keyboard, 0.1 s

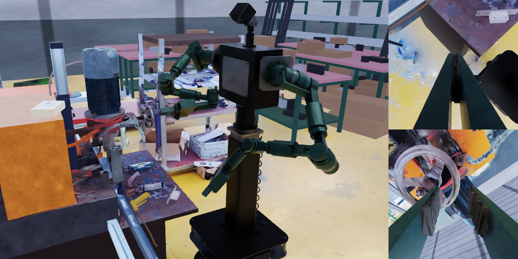R -166 520 1690, -90 0 -43, 34 -61 -71, 33. L 49 758 1283, -54 82 17, 28 -1 96, 0. Base. Camera 904, 0 34 94, 100 0 0

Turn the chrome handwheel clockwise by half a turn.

R> a9 s4 x2
